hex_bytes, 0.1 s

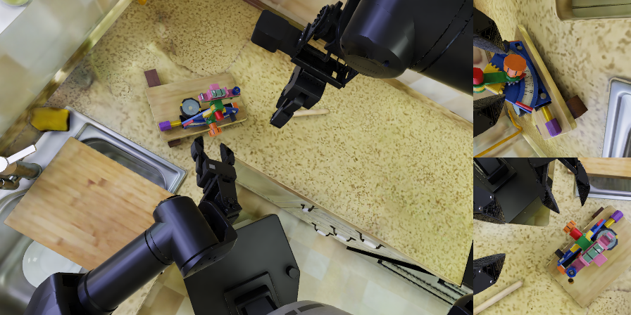R 170 523 213, -12 99 -7, 39 11 91, 42. L 23 658 174, -7 63 77, -92 -34 19, 58. Camera 799, 14 97 19, 99 -14 0

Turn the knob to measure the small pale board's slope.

80080080080080080087580B7C980674280779D5D0
